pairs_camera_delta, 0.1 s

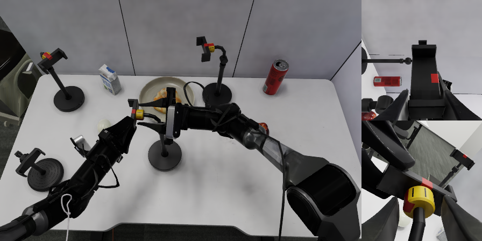R -96 -16 685, -97 -7 24, 6 -100 -6, 38. L -130 12 666, 51 -75 42, -1 -50 -87, 30. Camera 846, -1 -51 -86

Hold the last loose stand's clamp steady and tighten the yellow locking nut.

R: position x=+0 y=+1 z=-2 rotation rx=+0.1 ry=+0.0 rz=+0.1 grip=-2 | L: position x=-1 y=+3 z=-1 rotation rx=-0.1 ry=+0.4 rz=-0.2 grip=-11
